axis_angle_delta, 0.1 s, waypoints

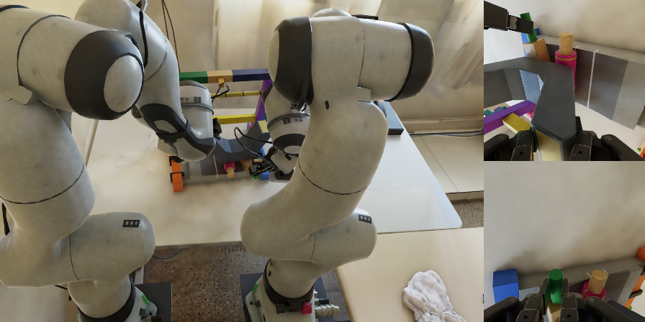R 390 -191 73, 28 46 -85, -22 89 41, 17. L 466 -54 154, 43 -47 -77, -7 83 -55, 40. Camera -317 -1 922, 66 -13 -74, -12 -99 7

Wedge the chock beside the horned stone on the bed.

right position: 0.8 0.3 -0.8; rotation: 0.14 -0.83 -0.54 1.9; gripper: 0.0
left position: -0.1 -0.4 -0.2; rotation: 0.03 0.12 -0.99 0.6; gripper: 0.1
